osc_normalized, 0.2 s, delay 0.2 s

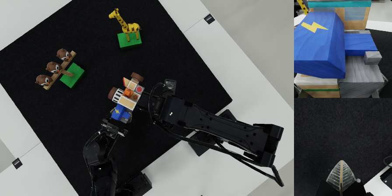R 258 -118 173, 8 -11 -99, -71 -71 2, 0. L 328 49 185, 47 -85 -24, -88 -47 -6, 62. Camera 294 -49 833, 5 -3 -100, -57 -82 0

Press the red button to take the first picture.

[0.065, 0.058, 0.139, 0.108, -0.132, -0.037, 0.12, -0.001, 0.001, -0.004, -0.003, 0.009, -0.002, 0.09]
